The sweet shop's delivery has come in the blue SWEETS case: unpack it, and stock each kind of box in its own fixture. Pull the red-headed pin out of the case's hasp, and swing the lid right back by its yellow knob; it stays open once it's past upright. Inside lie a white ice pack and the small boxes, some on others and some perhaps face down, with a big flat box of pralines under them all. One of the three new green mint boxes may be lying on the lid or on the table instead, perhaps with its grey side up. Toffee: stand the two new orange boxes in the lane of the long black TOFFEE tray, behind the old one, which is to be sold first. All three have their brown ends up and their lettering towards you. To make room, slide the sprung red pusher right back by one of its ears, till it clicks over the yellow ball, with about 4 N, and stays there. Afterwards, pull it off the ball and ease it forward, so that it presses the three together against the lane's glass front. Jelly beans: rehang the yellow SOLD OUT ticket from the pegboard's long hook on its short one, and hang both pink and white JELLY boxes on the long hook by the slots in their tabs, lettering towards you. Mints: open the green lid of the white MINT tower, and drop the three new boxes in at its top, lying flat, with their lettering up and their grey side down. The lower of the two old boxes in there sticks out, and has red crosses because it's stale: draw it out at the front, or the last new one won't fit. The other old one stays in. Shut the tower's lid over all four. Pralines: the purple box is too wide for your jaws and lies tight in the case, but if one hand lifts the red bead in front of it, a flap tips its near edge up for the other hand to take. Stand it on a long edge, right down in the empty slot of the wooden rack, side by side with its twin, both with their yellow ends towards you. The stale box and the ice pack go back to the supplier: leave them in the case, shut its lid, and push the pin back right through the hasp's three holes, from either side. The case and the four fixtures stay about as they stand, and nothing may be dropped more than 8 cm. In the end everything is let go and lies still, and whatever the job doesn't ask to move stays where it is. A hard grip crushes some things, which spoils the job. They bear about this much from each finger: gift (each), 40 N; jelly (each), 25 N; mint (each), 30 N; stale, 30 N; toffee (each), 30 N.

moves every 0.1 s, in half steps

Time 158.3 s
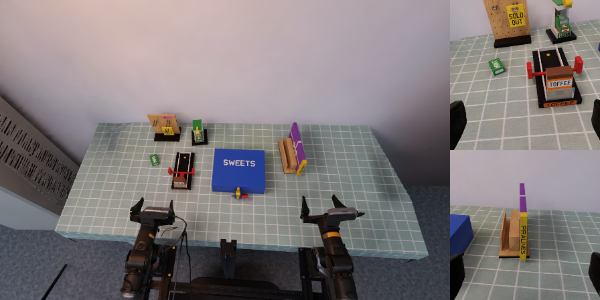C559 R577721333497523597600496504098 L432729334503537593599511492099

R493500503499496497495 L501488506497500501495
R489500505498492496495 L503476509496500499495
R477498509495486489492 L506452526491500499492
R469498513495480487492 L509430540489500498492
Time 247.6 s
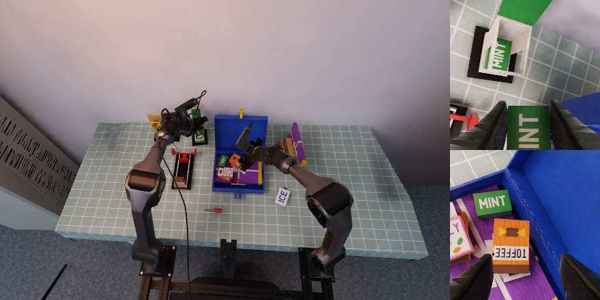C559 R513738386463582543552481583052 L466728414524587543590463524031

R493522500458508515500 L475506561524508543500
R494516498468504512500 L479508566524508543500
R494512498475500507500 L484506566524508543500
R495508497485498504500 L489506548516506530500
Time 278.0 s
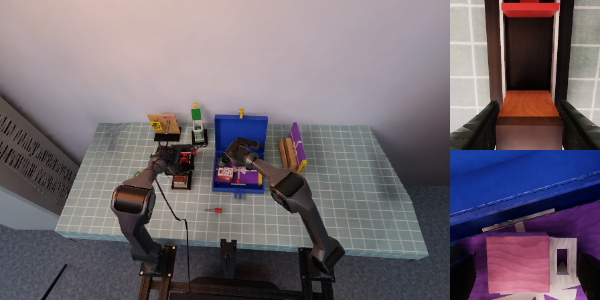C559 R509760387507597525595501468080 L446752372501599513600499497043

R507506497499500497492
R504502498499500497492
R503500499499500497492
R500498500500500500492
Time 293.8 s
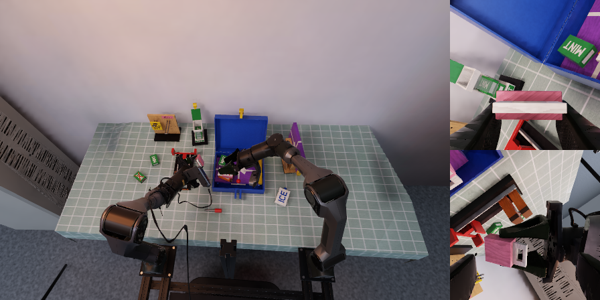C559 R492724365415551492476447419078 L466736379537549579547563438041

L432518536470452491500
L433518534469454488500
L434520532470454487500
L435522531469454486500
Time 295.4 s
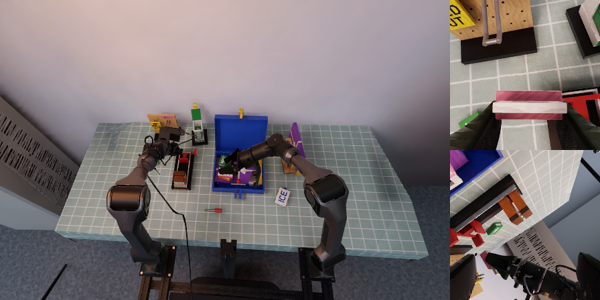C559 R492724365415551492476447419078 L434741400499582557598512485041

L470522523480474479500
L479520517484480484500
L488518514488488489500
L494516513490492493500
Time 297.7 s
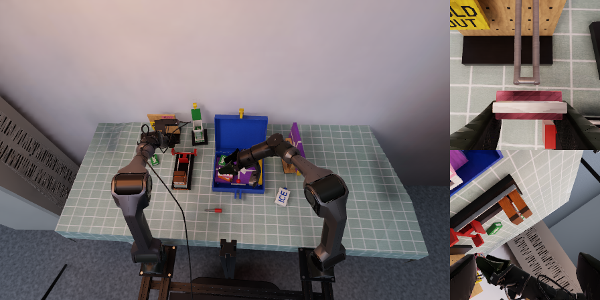C559 R492724365415551492476447419078 L429745409500587549600501498041

L496500502
L497498505
L498498511
L500498514
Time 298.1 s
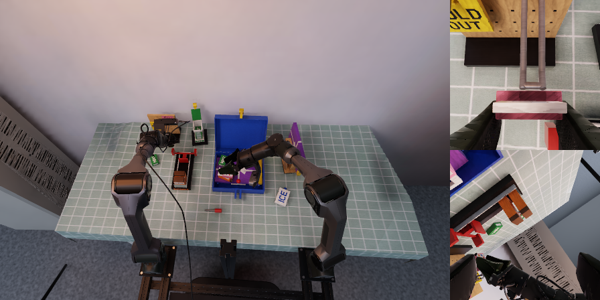C559 R492724365415551492476447419078 L429745410500587549600500499041

L501498516
L501500516
L503500514
L504500512
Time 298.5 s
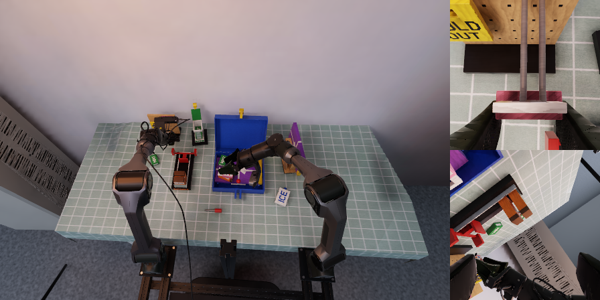C559 R492724365415551492476447419078 L429745412501587549600500499041

L503498509
L503498507
L501498506
L502500504
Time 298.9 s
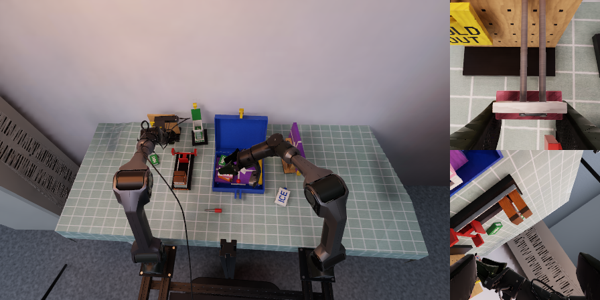C559 R492724365415551492476447419078 L429745413501587549600500499041

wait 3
R506498499504500498500 L499500504
R508496498507498497500 L500500507
R520492499519494494500 L500500517
R529492500528490490500 L500500524
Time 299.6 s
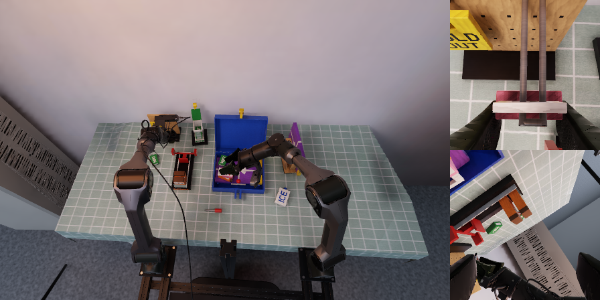C559 R493723365415553493476451416078 L429746415501587549600500499041

R539488500538486487500 L502500533
R544488499542484485500 L503500538
R547486498545482485500 L503502538
R548486501545482485500 L503502534
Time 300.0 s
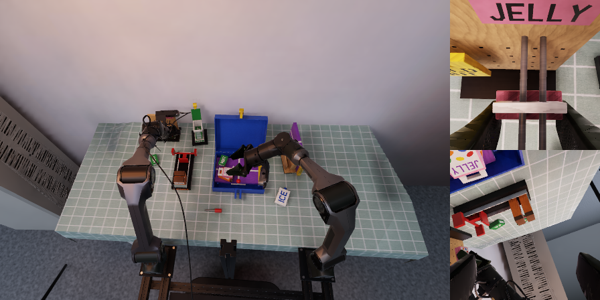C559 R499720364419559497481470407078 L429746421501587549600500499041

R548486501547482484500 L502502521
R549488502547482484500 L502502511
R545488502545484485500 L502502504
R541488504541484487500
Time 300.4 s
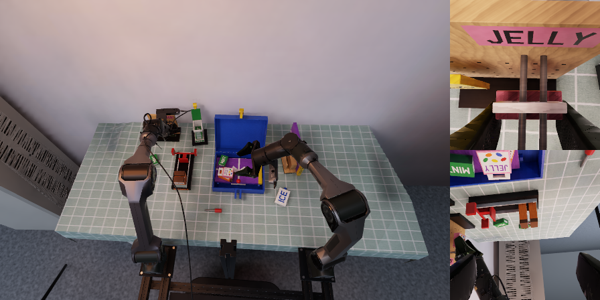C559 R506717364424564505489494401078 L429746423501587549600500499041

R531492504531488490500 L503500499500502500514
R524496504523490491500 L503500499500502500511
R515500503513496495500 L503500499500502500506
R508502503509498497500
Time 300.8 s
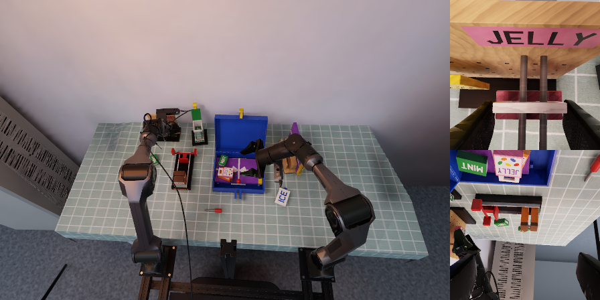C559 R510715363426567509495508400078 L429746424501587549600500499052

R505502503 L501492498
R502502504 L501486496
R502502504 L499462487
R502502504 L498438479
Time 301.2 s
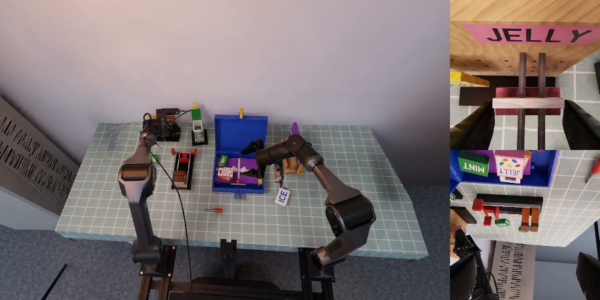C559 R511715364426567509495509401078 L429745422501588548600500499052

R502502504 L499430477
L498436482
L500454486501496498507
L500466486501492496507
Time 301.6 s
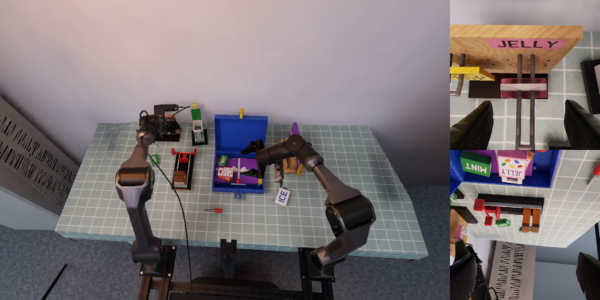C559 R511715364426567510496510401078 L430736420502587549600499499056

L509462480502484487500
L516454472502478480500
L529452462499472470500
L542456453496466463500
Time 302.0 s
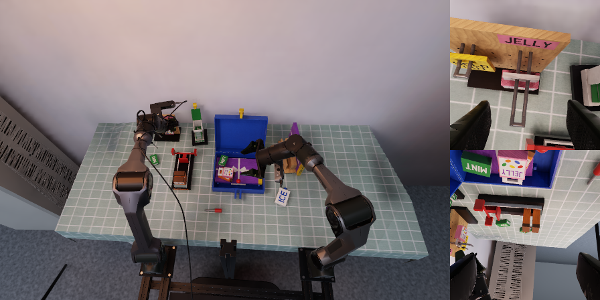C559 R511715364426567510496510401078 L432729417504586550599490510058

L558466448491466460500
L569476445488466458500
L576486446485470458500
L581492446482470459500
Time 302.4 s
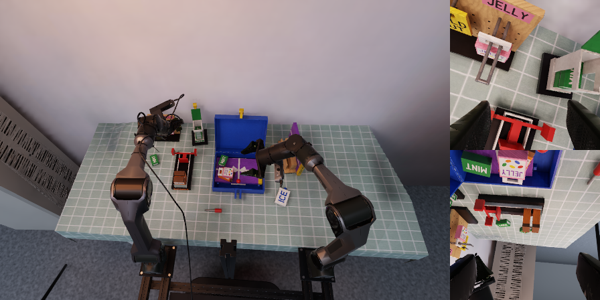C559 R511715364426567510496510401078 L441724409513587547591471529058

L582498445478470461500
L585502444476470461500
L583506443473470462500
L583510443472472464500
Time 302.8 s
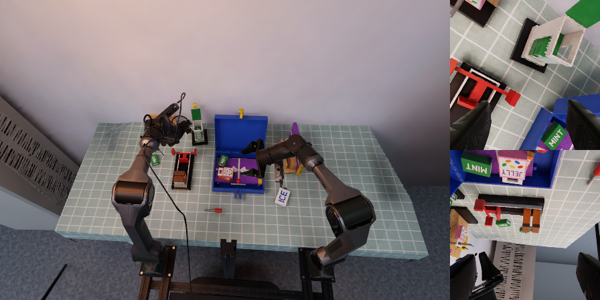C559 R511715364426567510496510401078 L452725403522589540580460545058

L580514443471472465500
L579516445469472467500
L578518447465472469500
L576518446464472471500
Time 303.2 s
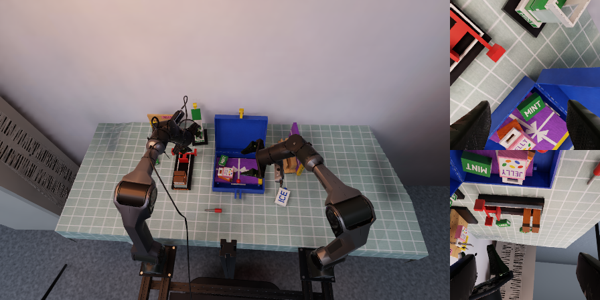C559 R511715364426567510496510401078 L464727395531590531565456562058

L573522446463472472500
L571528447459470474500
L567532449457470478500
L565532448456470479500
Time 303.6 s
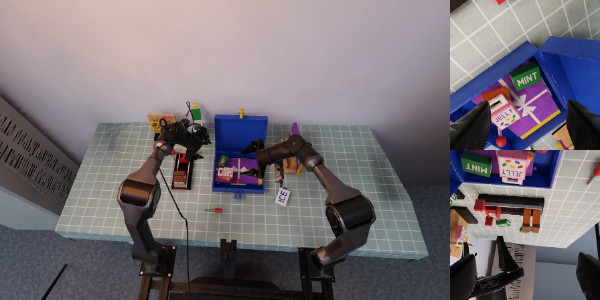C559 R511715364426567510496510401078 L476730387540590518546463581058

L559532449456472482500
L558532450456472482500
L540524462467480487500
L537524464470482491500
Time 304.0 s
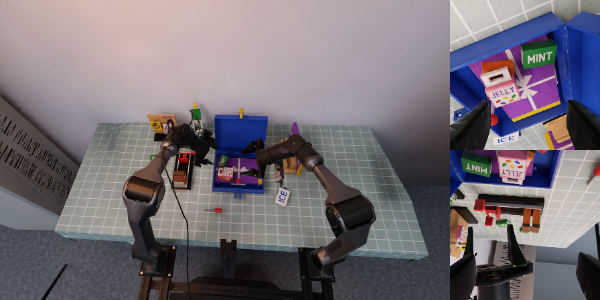C559 R511715364426567510496510401078 L483734382545589508531476592058

L531522465470482491500
L532522464470482491500
L524516473477488494500
L523516474479490495500
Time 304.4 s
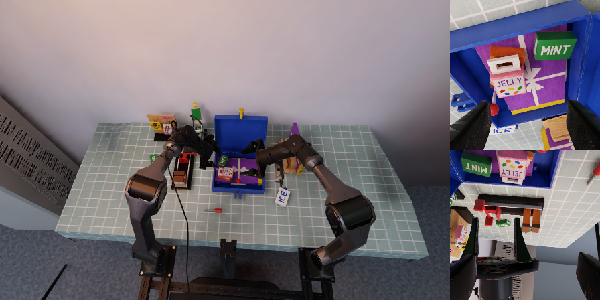C559 R511715364426567510496510401078 L487736379547588502523486596058

L520516475481490496500
L520514475479490495500
L519512476481490496500
L517512478482492495500
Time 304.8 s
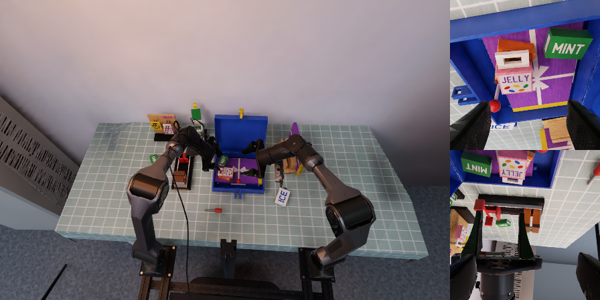C559 R511715364426567510496510401078 L489738377548588498517493598058

L517512478483492496500
L517512478483492496500
L514508480485494497500
L510508482489498498500
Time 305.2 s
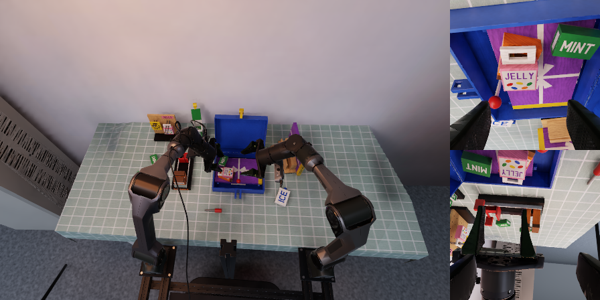C559 R511715364426567510496510401078 L491739376549587496513497599058

L509506484491500499500
L507504486494500498500
L507504486494500498500
L506504487494500498500
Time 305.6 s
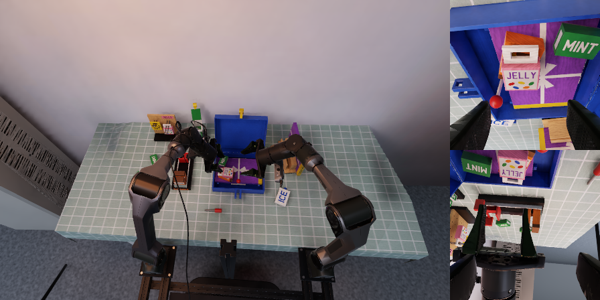C559 R511715364426567510496510401078 L491739376549587495513498599058

L505504489494500498500
L503504492
L501502496
hold
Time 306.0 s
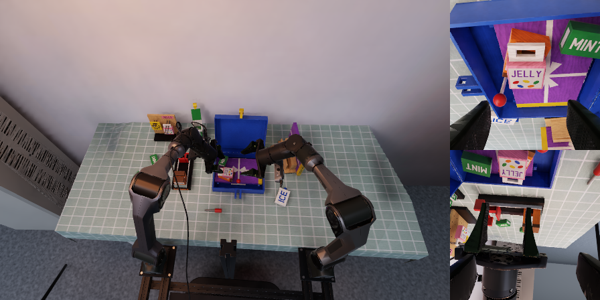C559 R511715364426567510496510401078 L492739375550586493513500599058

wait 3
L504508498
L509516497
L519532496
L527544499
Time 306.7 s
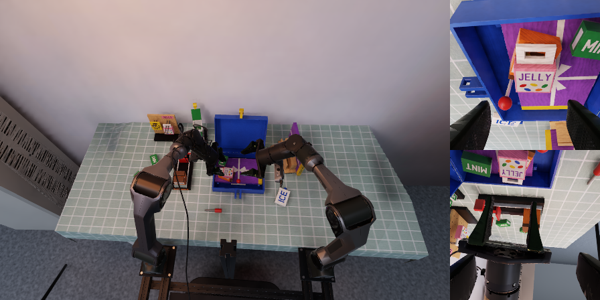C559 R511715364426567510496510401078 L493742373550586491514503599058

L529554503
L530556506
L524548507
L517538507
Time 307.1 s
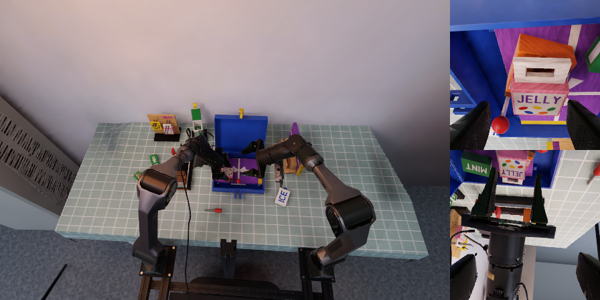C559 R511715364426567510496510401078 L498751372550586490513504599058

L510524510
L505514511
L503506509
L502502508
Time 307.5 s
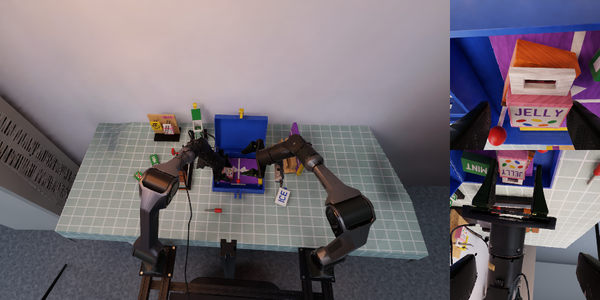C559 R511715364426567510496510401078 L499754372550586491513503599058

L502502508
L500502507
L500500507504500501495
L500500507504500501495
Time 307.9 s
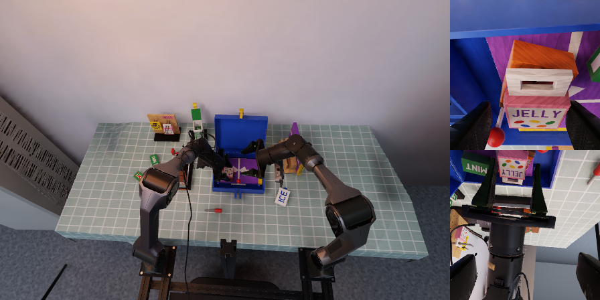C559 R511715364426567510496510401078 L499754372550586492513502599057

L499500504503500499492
L501500503502500501492
L499500502500500500492
L500498500500500500492
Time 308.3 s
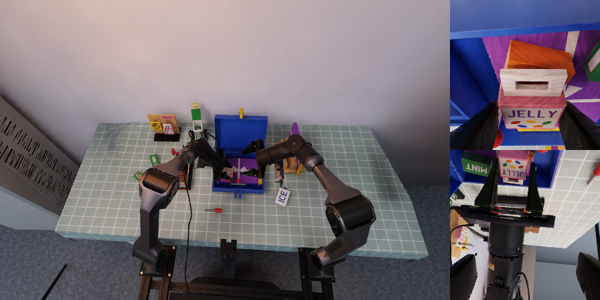C559 R511715364426567510496510401078 L499754373550586492513501599044

L499500502500500500492
L499500502500500500493
L499498502500500500494
L500498500500500500495
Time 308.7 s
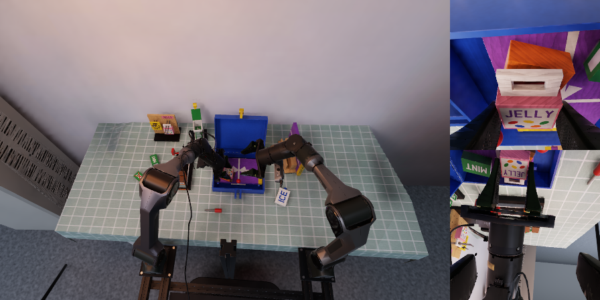C559 R511715364426567510496510401078 L499754373550586492513501599041

L499500502500500500495
L501500503500500500506
hold
L499492502
L499484502
L499458502
L497434501
L497428498
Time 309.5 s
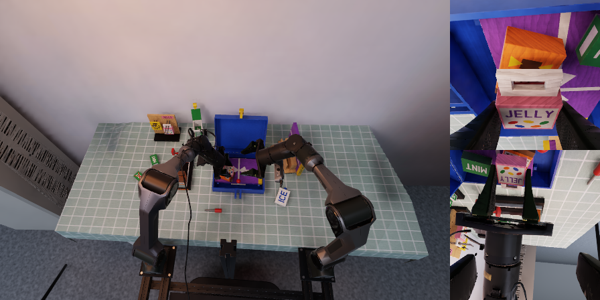C559 R511715364426567510496510401078 L499749373550586493513501599041

L495434497
L495460494
L495478494
L495488497
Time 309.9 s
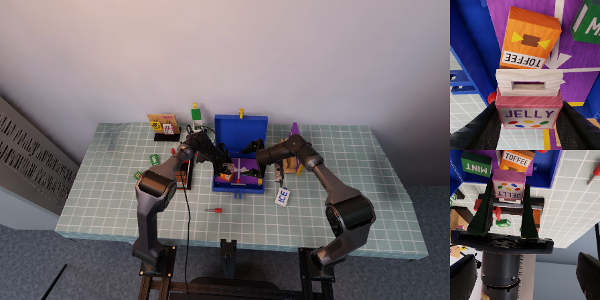C559 R511715364426567510496510401078 L499743373550586493513501599041

L495490497
L497490498
L497490498
L497494501
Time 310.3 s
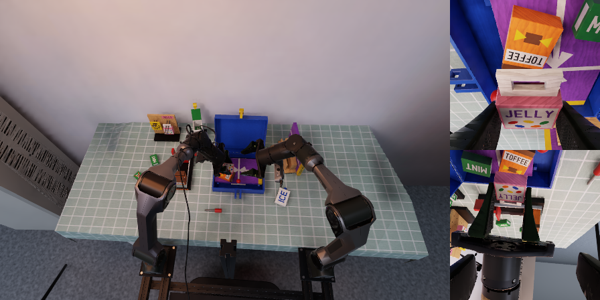C559 R511715364426567510496510401078 L499742373550586492514501599041

L497496501
hold
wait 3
R498502499501496498495 L491504503503500502500
R499504502504492498495 L482508505509500504500
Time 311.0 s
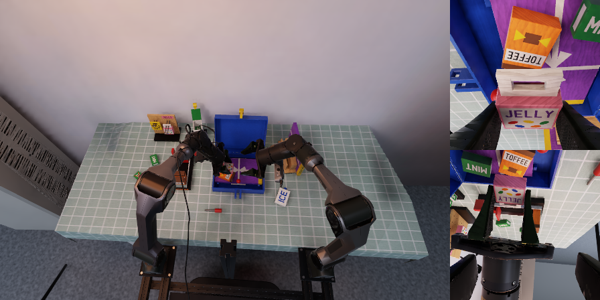C559 R511715364427567510496510401076 L498742373550587493514501599041

R496506502512482496492 L460516512520504509500
R492510504518474495492 L443524516529508515500
R491514503522466493492 L430526525538512519500
R487516501524462490493 L426524527542516519500
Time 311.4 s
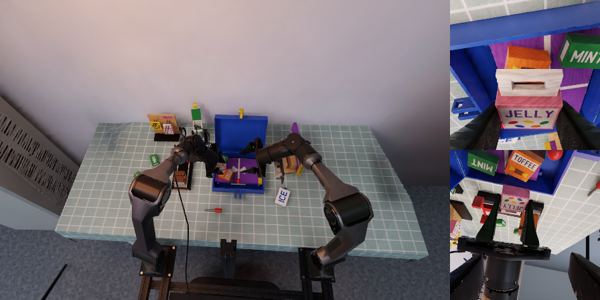C559 R511717365427568509506519402066 L491744374544590501517491598041

R487518498526458491500 L428520528544518521500
R487518498527456489500 L432516528545520523500
R487518498528456490500 L438510527545522523500
R488518499528456490500 L443506526543524525500
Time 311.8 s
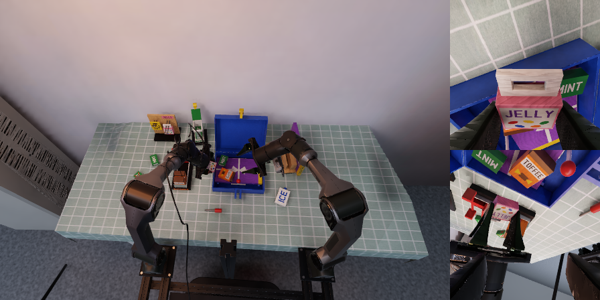C559 R510719366430571504527532409062 L480746377535592518528472592041

R488518499526456491500 L446502526542526524500
R488518499526456491500 L447500527542526524500
R488518499526456491500 L450498527541528526500
R488518499528456490500 L452496528541528526500
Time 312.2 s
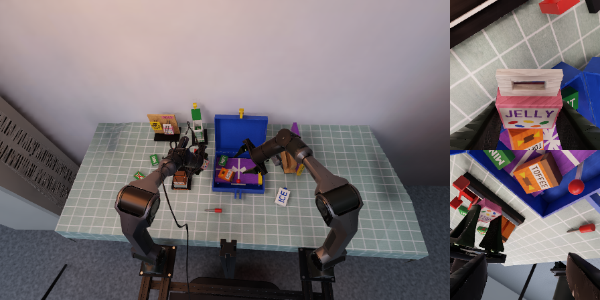C559 R508722367433575499550544426062 L471746381526590534546457578041

R488518499528456490500 L455494527541528528500
R488518499527456489500 L455492527541528528500
R488518499527456489500 L457490527540528530500
R488518499527456489500 L456488528538528529500
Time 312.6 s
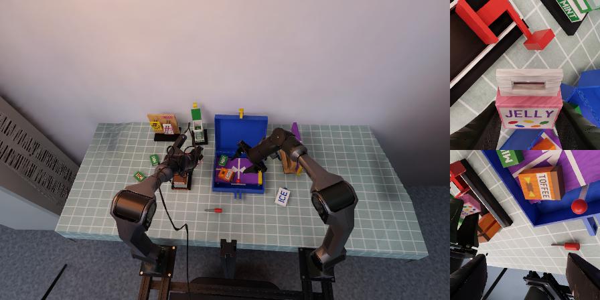C559 R507725367438579497567551446062 L463745384520585548563451561041

R487520501527456489500 L456488528537528530500
R489520502528456490500 L456486528537530530500
R489520502528456490500 L459486528536528532500
R489518502528456490500 L458486529537528535500
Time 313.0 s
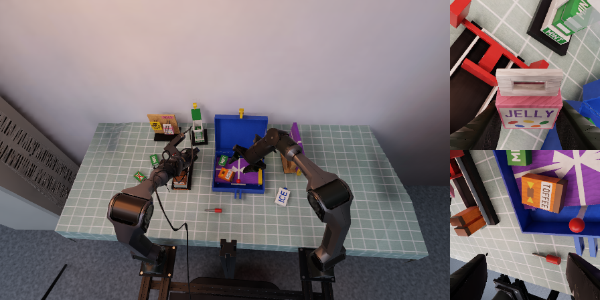C559 R506728367443582495580553471062 L456743388515578560578453541041

R489518505528456490500 L455486530536524532500
R489518505528456490500 L452488530537526535500
R489518505528458490500 L451488532536526537500
R488518507528458490500 L451490532534526538500
